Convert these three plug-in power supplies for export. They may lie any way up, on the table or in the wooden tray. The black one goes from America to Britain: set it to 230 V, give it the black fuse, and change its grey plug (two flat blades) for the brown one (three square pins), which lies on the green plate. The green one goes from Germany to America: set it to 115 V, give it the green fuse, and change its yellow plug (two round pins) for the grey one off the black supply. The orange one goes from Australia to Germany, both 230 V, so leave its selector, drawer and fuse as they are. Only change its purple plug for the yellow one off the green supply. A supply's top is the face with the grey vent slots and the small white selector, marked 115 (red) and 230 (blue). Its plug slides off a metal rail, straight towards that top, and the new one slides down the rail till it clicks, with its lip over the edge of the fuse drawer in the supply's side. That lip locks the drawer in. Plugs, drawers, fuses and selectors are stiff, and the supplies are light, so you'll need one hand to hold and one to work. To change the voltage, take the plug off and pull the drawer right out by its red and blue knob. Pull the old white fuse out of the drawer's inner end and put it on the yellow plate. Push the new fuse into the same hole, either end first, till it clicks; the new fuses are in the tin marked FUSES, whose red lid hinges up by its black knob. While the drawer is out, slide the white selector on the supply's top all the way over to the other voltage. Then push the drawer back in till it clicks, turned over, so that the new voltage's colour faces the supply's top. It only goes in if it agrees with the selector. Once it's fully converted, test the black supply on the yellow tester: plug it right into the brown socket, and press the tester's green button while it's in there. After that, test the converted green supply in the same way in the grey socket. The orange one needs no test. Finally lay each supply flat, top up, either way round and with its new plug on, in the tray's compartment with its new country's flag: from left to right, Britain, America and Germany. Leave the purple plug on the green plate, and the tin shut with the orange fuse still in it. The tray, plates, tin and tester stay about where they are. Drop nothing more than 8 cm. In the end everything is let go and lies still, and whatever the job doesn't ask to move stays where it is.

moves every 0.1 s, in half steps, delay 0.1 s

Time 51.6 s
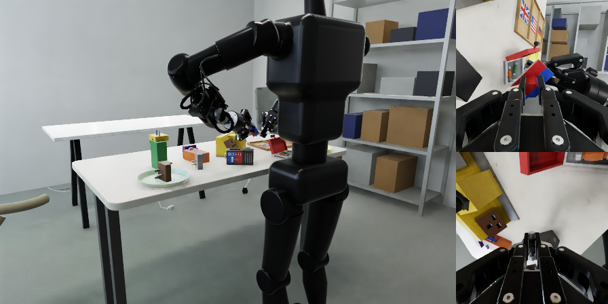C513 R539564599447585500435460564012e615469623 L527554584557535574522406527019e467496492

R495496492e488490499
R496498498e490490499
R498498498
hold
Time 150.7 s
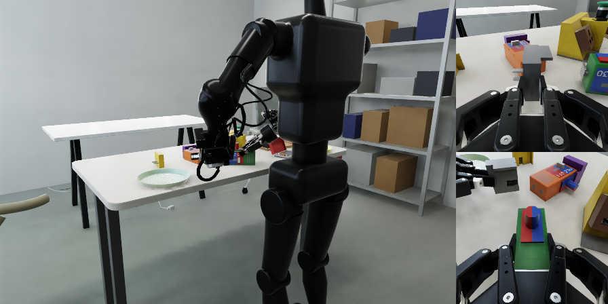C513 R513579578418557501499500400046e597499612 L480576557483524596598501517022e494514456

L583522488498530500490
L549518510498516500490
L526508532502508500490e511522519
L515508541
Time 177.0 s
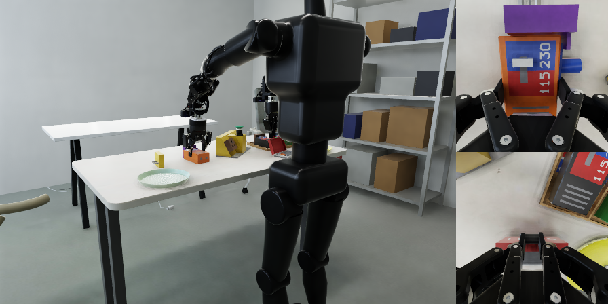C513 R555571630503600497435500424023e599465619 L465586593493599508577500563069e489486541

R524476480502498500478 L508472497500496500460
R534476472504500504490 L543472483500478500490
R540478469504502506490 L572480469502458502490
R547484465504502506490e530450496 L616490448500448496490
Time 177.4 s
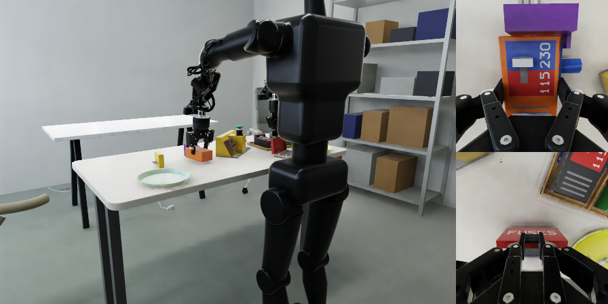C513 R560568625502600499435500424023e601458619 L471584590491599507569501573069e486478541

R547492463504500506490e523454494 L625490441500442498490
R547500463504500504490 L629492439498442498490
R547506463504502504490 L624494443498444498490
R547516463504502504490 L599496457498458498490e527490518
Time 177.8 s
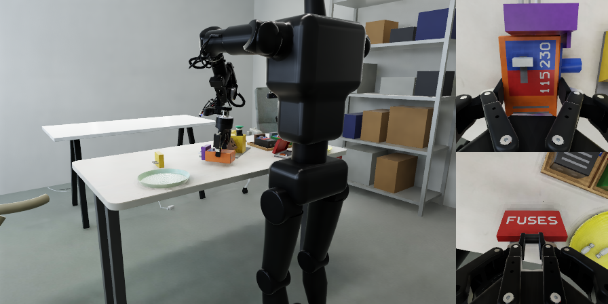C513 R568567618497600503435500424023e607452619 L495583579489599503530500595069e486469541

R545522465504500504490 L579498468500470498490e527494520
R545532465502500504490e498506502 L539506485502484502490
R540540467502502504490e488512501 L525516492500494500490
R536546474504500504490 L506518496
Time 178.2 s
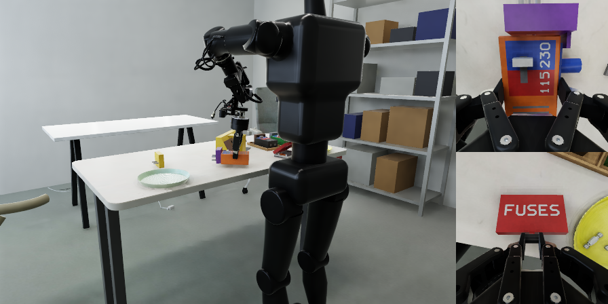C513 R576572612493600507435500424023e610453620 L509584573489599501511500599069e490470544

R530550478502500504490 L504518500
R525546482502502502490 L500510502e513498509
R521540483 Le513492509
R515522491e480512499
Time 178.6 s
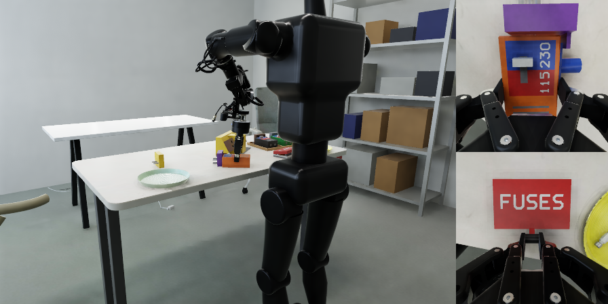C513 R580581608489599510435500424023e608460621 L510586572489599501510500600069e491471545

R508508497e484498497
hold
hold
hold
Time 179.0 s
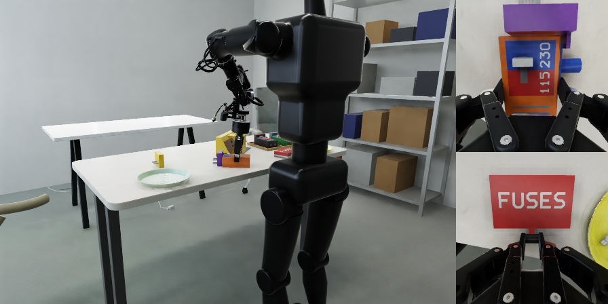C513 R581583607490599509435500424023e607462621 L510586573489599501510500599069e492471546

hold
hold
hold
hold
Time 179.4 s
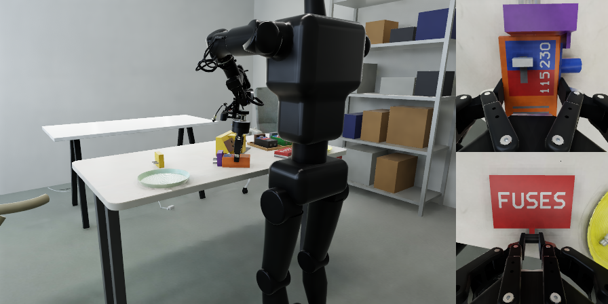C513 R581583607490599509435500424023e606462621 L510586573489599501510500599069e492471546

hold
R502500500500500502540 L498500500500500500516
R502498500500500502540 L498500500500500500516
R502492498500500500540 L502476500500500500513
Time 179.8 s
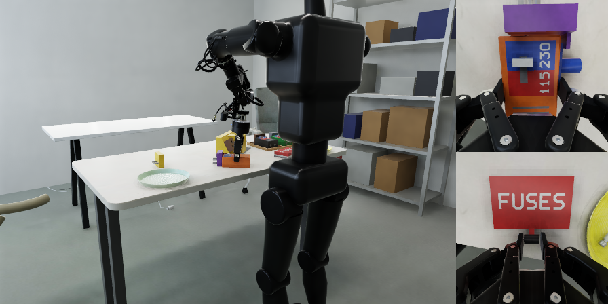C513 R581583607489599509435500424038e606461621 L510586572489599501510501599075e492470545

R502488496500500500538 L506450500
R500464494500498506524e510462495 L500442502504482494500
R499440492499496512512e529442492 L490444501509464489500
R484446493497488536500 L478458498511448485500e453468459
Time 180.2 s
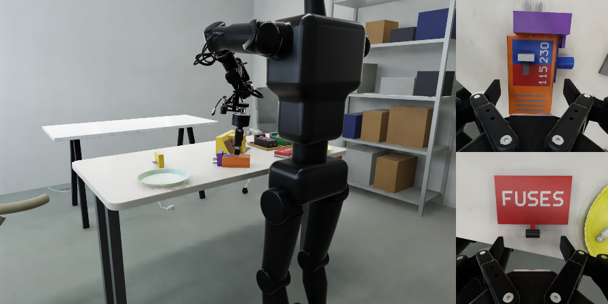C513 R582578606487599509435498424084e609458621 L510578572491600501501499600083e489465543

R472462492496484558500 L474472498515438483500e451478454
R473478486494486562500 L466480498515434483500
R463484479496484562500 L468482494514430479500
R442484472502484554500 L468484494516428479500
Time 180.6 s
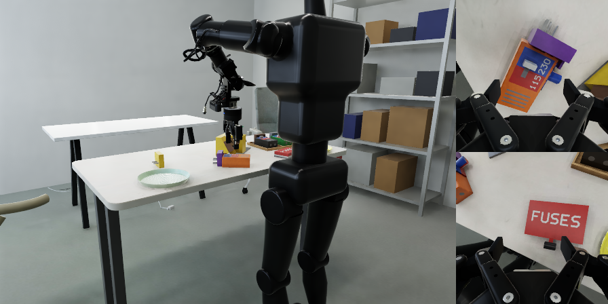C513 R573570604447585502453473416085e623458621 L504572573501599511457491590083e478462533

R424484463507486547500e520574507 L469486492516430479500e456502439
R393480448513484543500e492584505 L471486492516430479500e468494446
R382478445517488541500 L464484495515430483500
R372482435519482543500 L470484494513432481500
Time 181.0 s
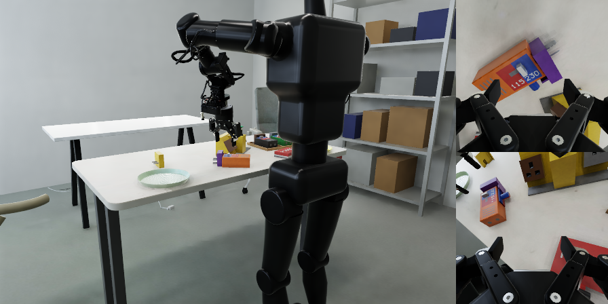C513 R554565597421561502473469409085e625473623 L497569572506597525416491554083e469463520

R374490437523480544500 L471486492514434479500
R380506437525486520500 L478488494511450485500
R379518427524492498500e420572468 L484492495509466491500
R381514419525492486500e422562462 L496494500504484494500
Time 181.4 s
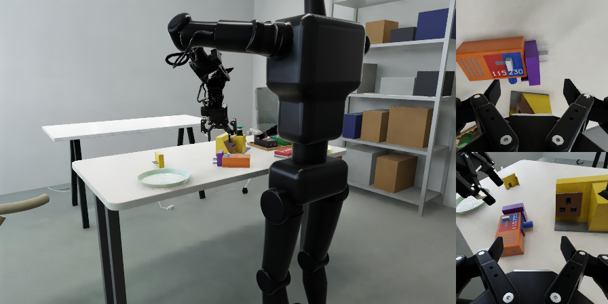C513 R529565586411545503489483402085e613492619 L492566571504593536401498515083e465465510

R395518428522498477500
R424510444513498483500e527622428 L504498500
R450512472507504484500e525604428
R477506486500506494500
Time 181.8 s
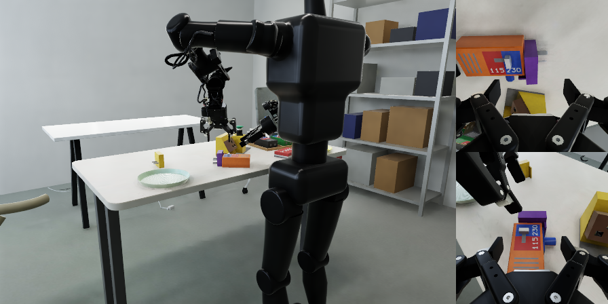C513 R510568574417556507492501400085e609509609 L491566571504593537401500511083e464465509

R493500491
hold
hold
hold
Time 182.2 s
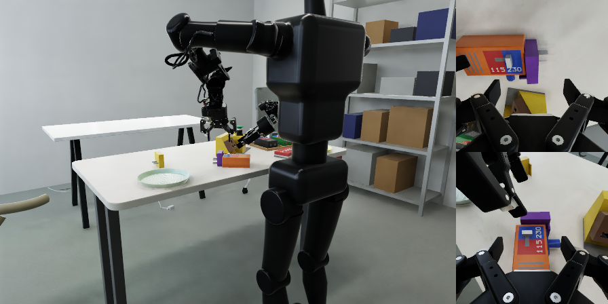C513 R509569573418557508490500400085e609515604 L492566571504593537401500511083e464465509

R492522501500498500500 L500500500500500500460
R484546501 L500500500500500500460
R486560499 L500500500500500500467
R490562497e503532464 L500500500500500500486
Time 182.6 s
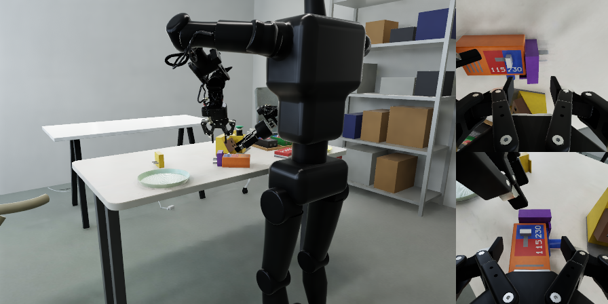C513 R506575573418557508491500400085e608517602 L492566571504593537401500511047e464466509

R496552498e510530467 L500520506500498500495
R502544498 L501538510
R500520498 L503548512
R502508496 L503550512
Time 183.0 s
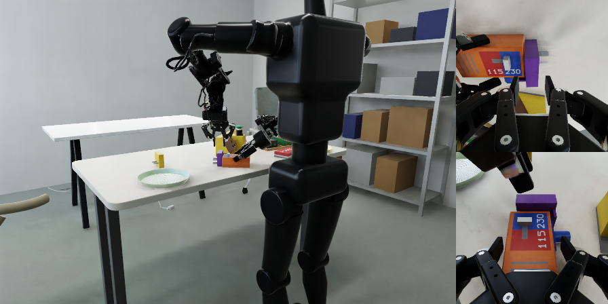C513 R505584573418557508490501400085e608521597 L492570573504593537400500509038e465469511

L501542512
Re515510489 L501534508
Re515510489 L502520504
L500508500
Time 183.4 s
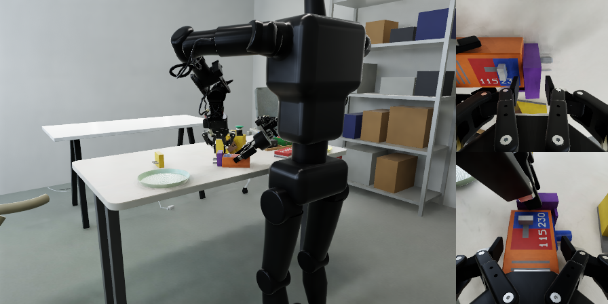C513 R505584573418557508491501400085e609522596 L492578575504593537400500509038e466474515

hold
hold
hold
hold
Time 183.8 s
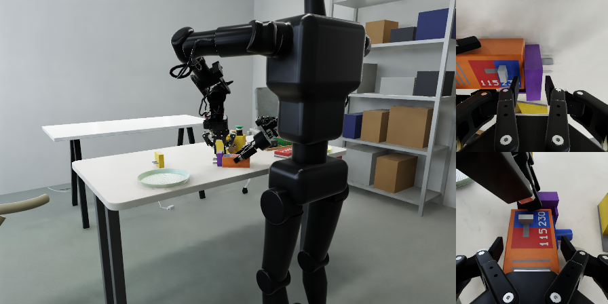C513 R506585573418557508491500400085e610523595 L492578575504593537400501509038e466474515

hold
hold
hold
R500500500500498500460 L500500500500500500462
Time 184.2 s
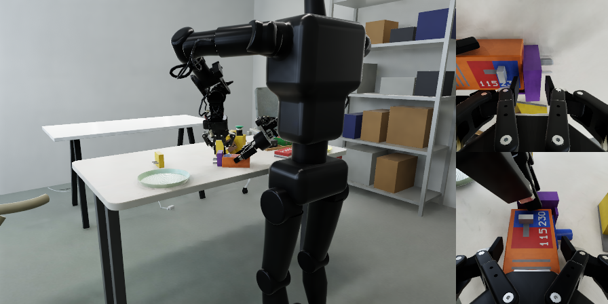C513 R506585573418557508491500400085e610523595 L492578575504593537400500510038e466474515

R500500500500498500460 L500500500500498500462
R500500504500500500460 L500500500500498500476
R500500504500500500460 L502500500500500500479
R500500504500500500460 L502500500500500500479
